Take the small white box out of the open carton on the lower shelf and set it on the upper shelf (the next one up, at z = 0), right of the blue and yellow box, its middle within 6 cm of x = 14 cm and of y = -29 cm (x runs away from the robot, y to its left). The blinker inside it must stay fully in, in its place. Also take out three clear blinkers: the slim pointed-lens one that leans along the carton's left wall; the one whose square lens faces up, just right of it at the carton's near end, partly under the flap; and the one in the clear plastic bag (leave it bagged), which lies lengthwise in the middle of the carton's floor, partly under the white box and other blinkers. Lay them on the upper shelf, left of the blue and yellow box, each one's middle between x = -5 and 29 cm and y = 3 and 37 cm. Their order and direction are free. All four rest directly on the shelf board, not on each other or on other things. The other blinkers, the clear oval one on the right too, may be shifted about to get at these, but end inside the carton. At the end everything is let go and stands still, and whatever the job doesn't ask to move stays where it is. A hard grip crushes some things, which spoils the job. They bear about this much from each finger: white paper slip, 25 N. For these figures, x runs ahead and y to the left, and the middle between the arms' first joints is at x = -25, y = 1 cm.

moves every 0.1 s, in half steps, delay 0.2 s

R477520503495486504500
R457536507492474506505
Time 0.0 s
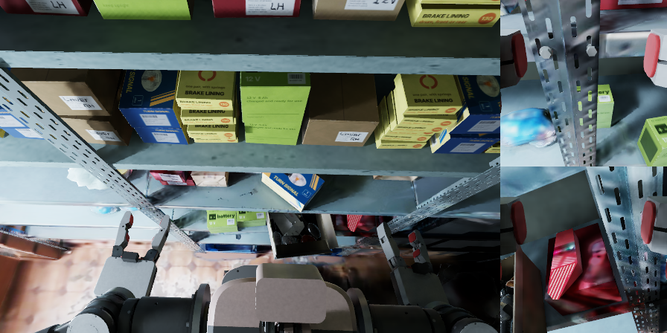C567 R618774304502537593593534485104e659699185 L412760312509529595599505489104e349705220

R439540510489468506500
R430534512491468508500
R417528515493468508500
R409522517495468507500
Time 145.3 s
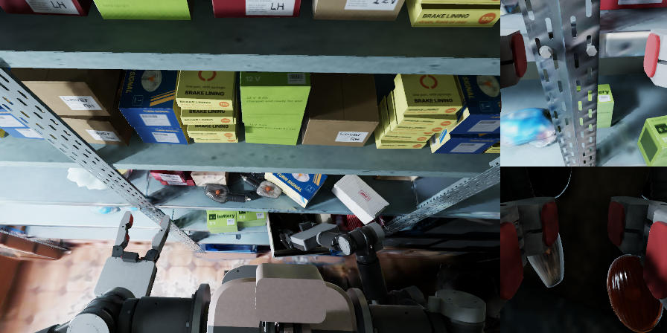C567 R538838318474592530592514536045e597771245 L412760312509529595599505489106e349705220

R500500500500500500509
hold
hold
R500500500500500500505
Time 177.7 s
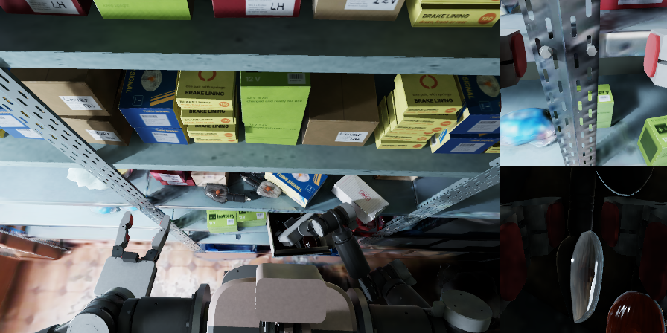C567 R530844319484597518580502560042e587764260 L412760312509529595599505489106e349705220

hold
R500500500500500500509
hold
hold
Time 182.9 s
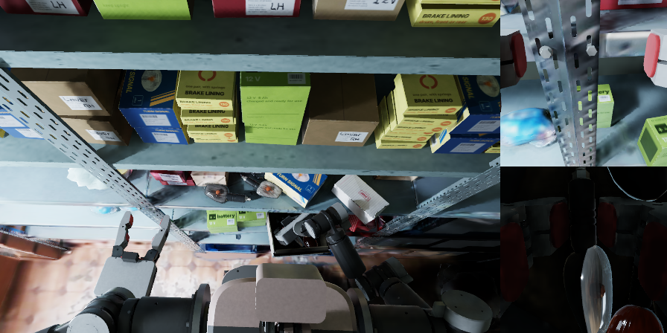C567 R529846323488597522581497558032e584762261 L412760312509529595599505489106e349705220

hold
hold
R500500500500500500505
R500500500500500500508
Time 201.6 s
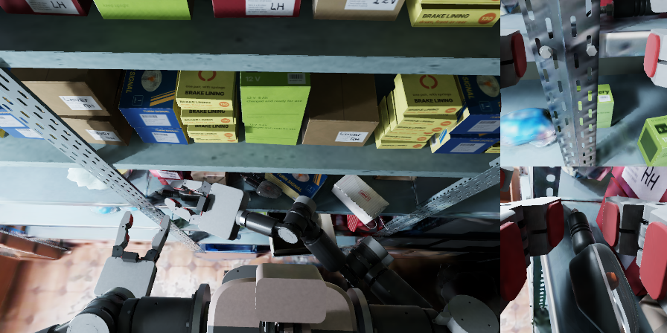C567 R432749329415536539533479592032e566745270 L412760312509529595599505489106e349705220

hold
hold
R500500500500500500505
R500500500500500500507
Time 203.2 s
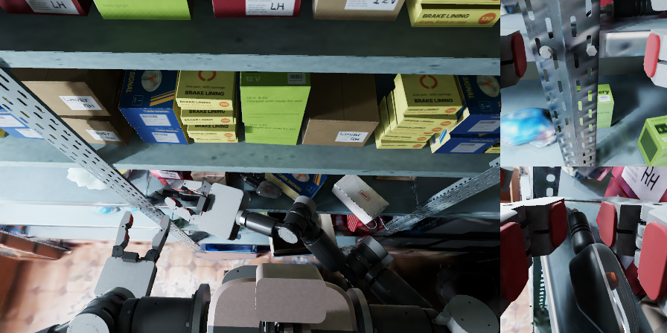C567 R432749329415536539533479592044e566745270 L412760312509529595599505489106e349705220

hold
R500500500500500500506
hold
hold
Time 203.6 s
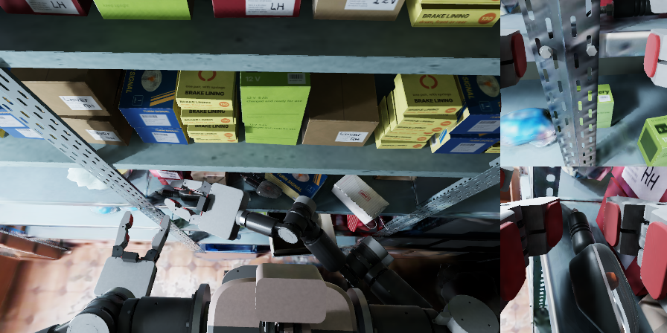C567 R432749329415536539533479592044e566745270 L412760312509529595599505489106e349705220

R500500500500500500505
R500500500500500500506
hold
hold
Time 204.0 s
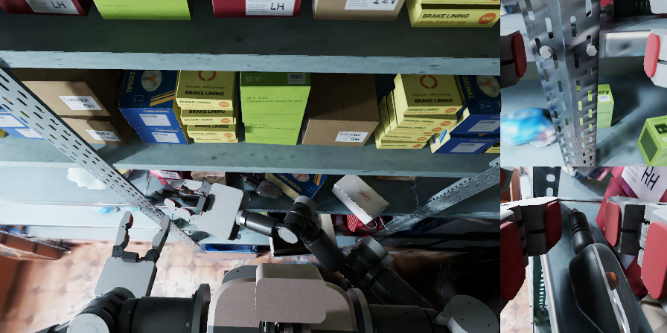C567 R432749329415536539533479592041e566745270 L412760312509529595599505489106e349705220

R499500498500500500507
R500500500500500500506
hold
hold
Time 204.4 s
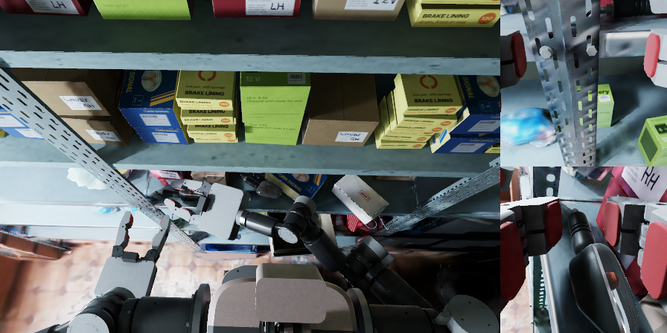C567 R432749329415536539533479592037e566745270 L412760312509529595599505489106e349705220

R500500500500500500508
hold
hold
R500500500500500500505
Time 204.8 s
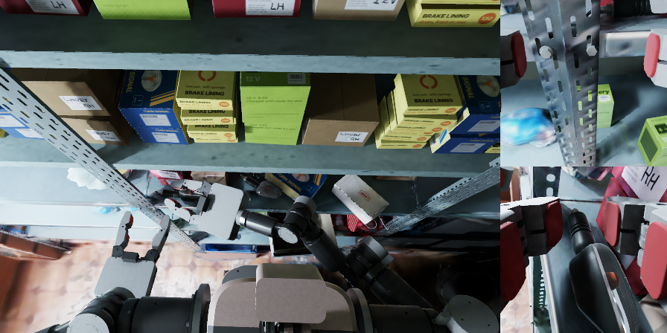C567 R432749329415536539533479592036e566745270 L412760312509529595599505489106e349705220

R500500500500500500505
hold
hold
R500500500500500500509
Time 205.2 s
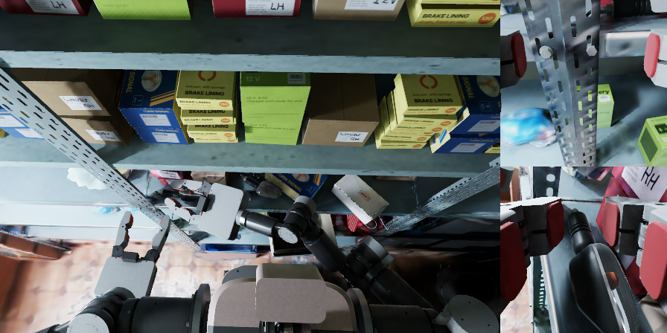C567 R432749329415536539533479592033e566745270 L412760312509529595599505489106e349705220

hold
hold
hold
R500500500500500500510
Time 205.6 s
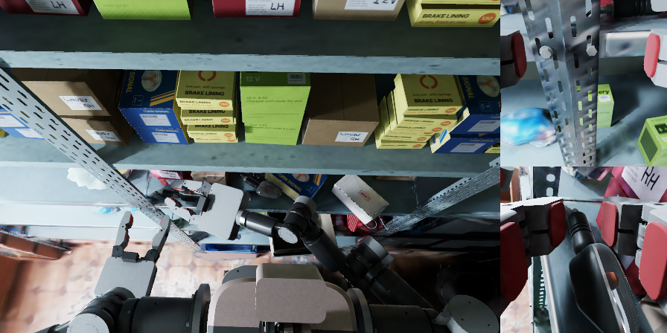C567 R432749329415536539533479592034e566745270 L412760312509529595599505489106e349705220

hold
hold
R500500500500500500505
R500500500500500500506
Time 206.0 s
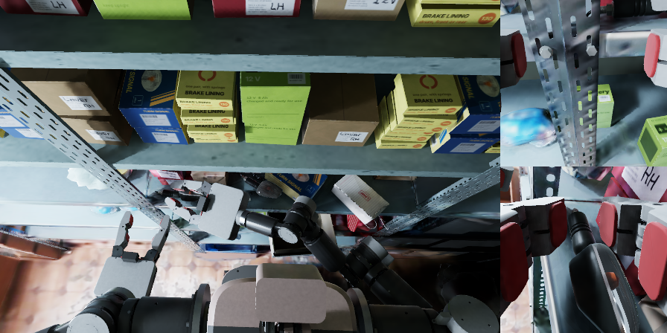C567 R432749329415536539533479592039e566745270 L412760312509529595599505489106e349705220

hold
hold
R500500500500500500509
hold
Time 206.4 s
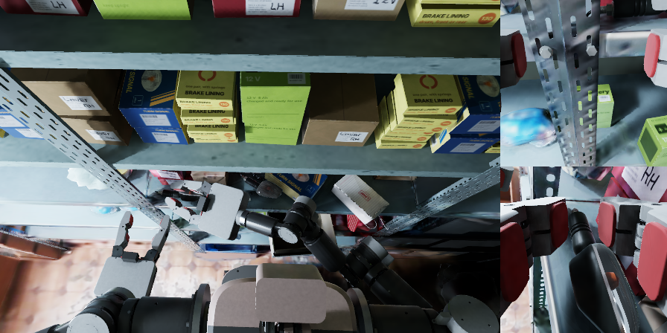C567 R432749329415536539533479592043e566745270 L412760312509529595599505489106e349705220

hold
hold
R500500500500500500509
hold
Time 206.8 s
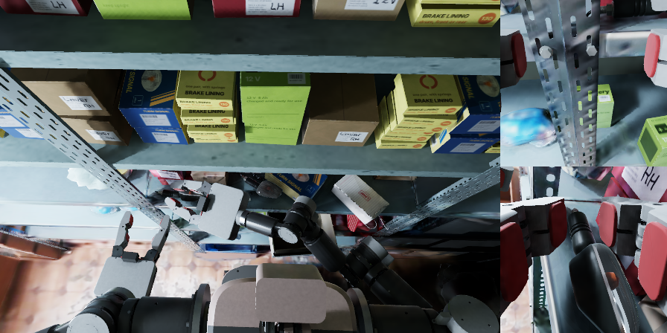C567 R432749329415536539533479592044e566745270 L412760312509529595599505489106e349705220

hold
R500500500500500500506
R500500500500500500507
R500482497
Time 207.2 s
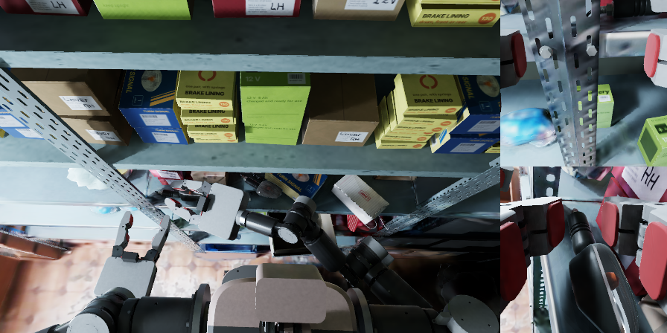C567 R432749329415536539533479592044e566744270 L412760312509529595599505489106e349705220

R502464496
R508458494500500500507
R510458487
R519462479
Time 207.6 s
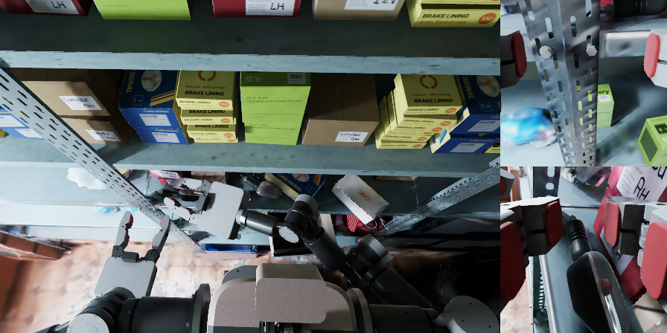C567 R433744329415536539533479592044e566743271 L412760312509529595599505489106e349705220

R527462470
R532464467500500500509
R534468465
R538472462
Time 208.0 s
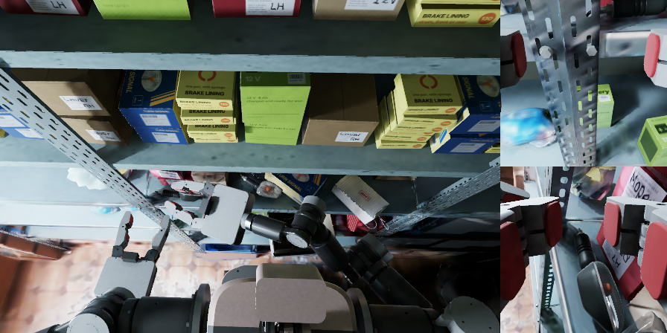C567 R438735322415536538532478592043e566742271 L412760312509529595599505489106e349705220

R543478458
R545480457501500502508
R540480457
R524488476
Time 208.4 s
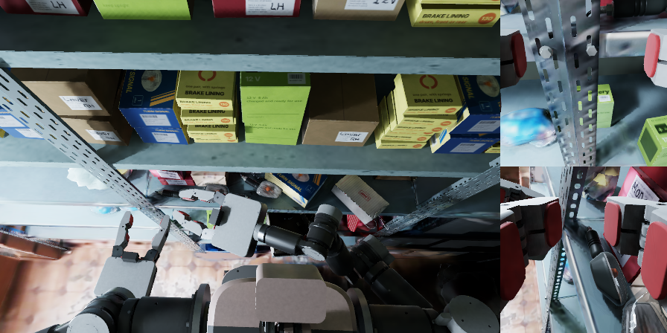C567 R447730313415536538532478592040e566744271 L412760312509529595599505489106e349705220

R505496493500500500508
hold
hold
hold
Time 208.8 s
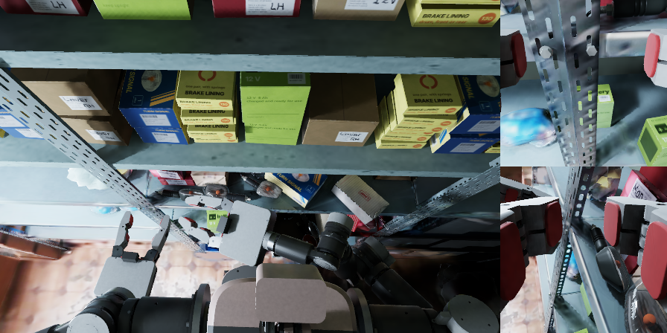C567 R450729310415536538532478592036e567745270 L412760312509529595599505489106e349705220

R501500502500500500507
hold
hold
R500500500500500500505
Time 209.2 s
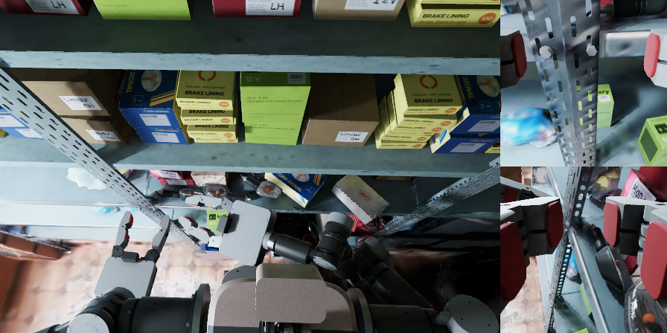C567 R450729310415535538532478592035e567745270 L412760312509529595599505489106e349705220

R500500500500500500505
hold
hold
R500500500500500500508
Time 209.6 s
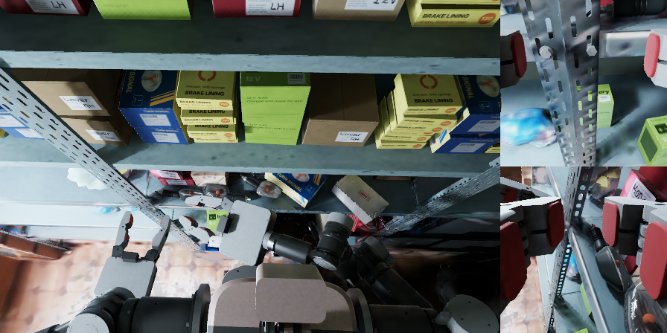C567 R450729310415535538532478592034e567745270 L412760312509529595599505489106e349705220

hold
hold
R500500500500500500505
R500500500500500500507
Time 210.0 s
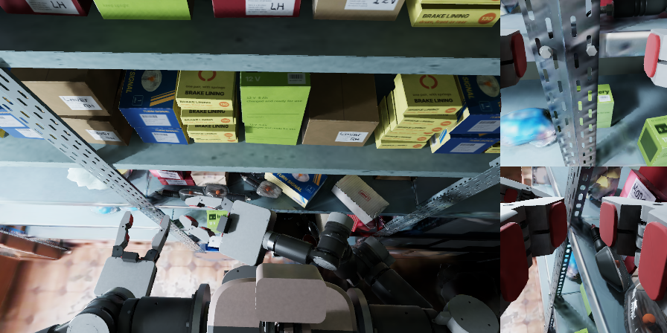C567 R450729310415535538532478592038e567745270 L412760312509529595599505489106e349705220

hold
hold
R500500500500500500505
R500500500500500500507
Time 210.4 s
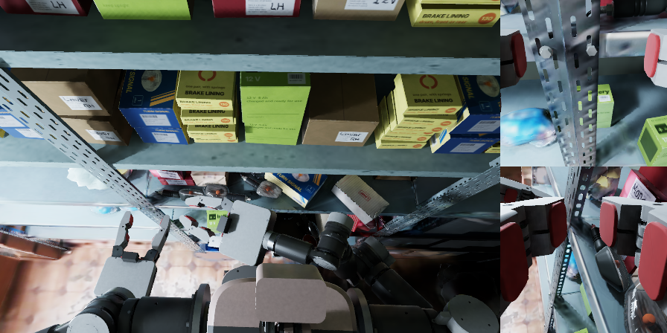C567 R450729310415535538532478592039e567745270 L412760312509529595599505489106e349705220

hold
hold
R500500500500500500507
hold
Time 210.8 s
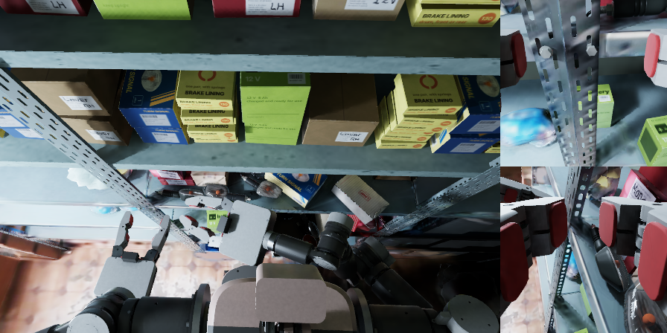C567 R450729310415535538532478592043e567745270 L412760312509529595599505489106e349705220

hold
hold
R500500500500500500509
hold
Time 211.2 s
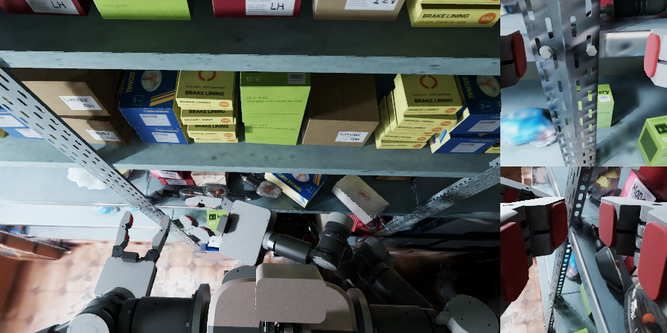C567 R450729310415535538532478592044e567745270 L412760312509529595599505489106e349705220

hold
hold
R500500500500500500505
hold
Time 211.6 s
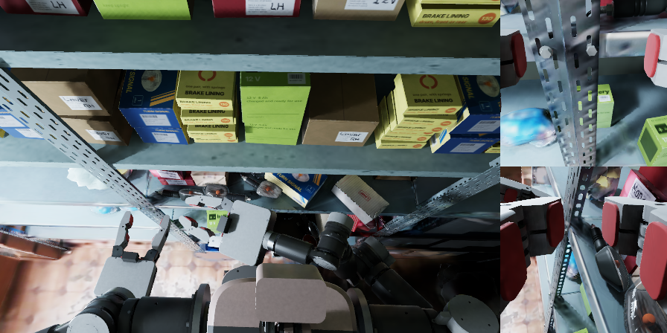C567 R450729310415535538532478592044e567745270 L412760312509529595599505489106e349705220

hold
R500500500500500500508
hold
hold
